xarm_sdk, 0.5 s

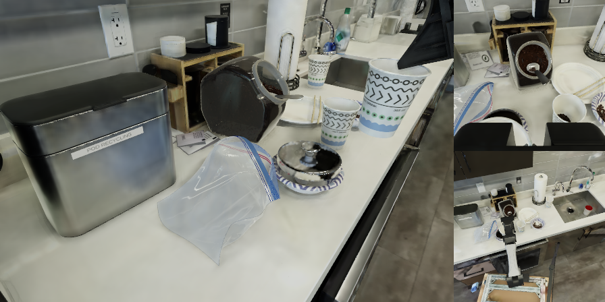R 290 80 258, 86 24 -46, 27 -96 0, 4. Camera 1 567 384, 75 -39 -53, -46 -89 1
arm.set_servo_cartesian([289.8, 80.2, 258.3, -180.0, -62.8, 15.7])
arm.set_gripper_position(44)

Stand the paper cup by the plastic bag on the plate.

arm.set_servo_cartesian([399.6, -26.1, 276.2, -180.0, -63.2, -3.6])
arm.set_gripper_position(23)
